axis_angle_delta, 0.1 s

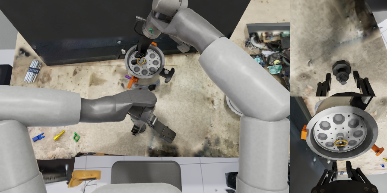R 555 27 197, 4 35 -94, -100 8 -2, 21. L 317 21 35, 0 1 -100, -87 49 1, 50. Camera 146 0 849, 34 0 -94, 0 -100 0

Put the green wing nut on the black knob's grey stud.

right position: 0.0 0.0 0.0; rotation: 0.13 0.37 0.92 0.1; gripper: 2.1
left position: 0.0 0.0 1.2; rotation: -0.06 -0.07 1.00 0.1; gripper: 4.9
